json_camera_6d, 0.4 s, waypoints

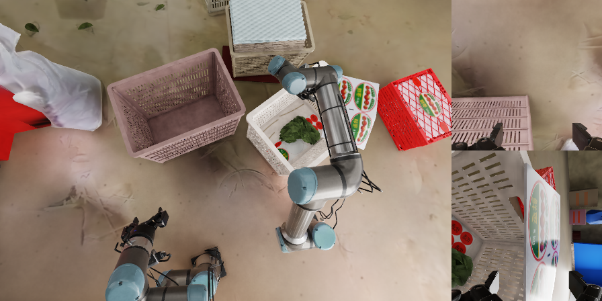R 463 -252 928, 85 32 43, 47 -8 -88, 88. L -285 237 727, -20 -23 95, -93 36 -11, 88. Camera 1186, 2 -21 -98
{"right": {"position": [0.463, -0.252, 0.928], "rotation": [0.245, -0.946, 0.213, 0.473, -0.075, -0.878], "gripper": 0.088}, "left": {"position": [-0.285, 0.237, 0.727], "rotation": [0.318, 0.903, 0.288, -0.927, 0.360, -0.105], "gripper": 0.088}}

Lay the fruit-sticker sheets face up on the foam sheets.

{"right": {"position": [0.522, -0.233, 0.957], "rotation": [0.244, -0.947, 0.211, 0.474, -0.073, -0.877], "gripper": 0.056}, "left": {"position": [-0.285, 0.237, 0.727], "rotation": [0.318, 0.903, 0.288, -0.927, 0.360, -0.105], "gripper": 0.088}}
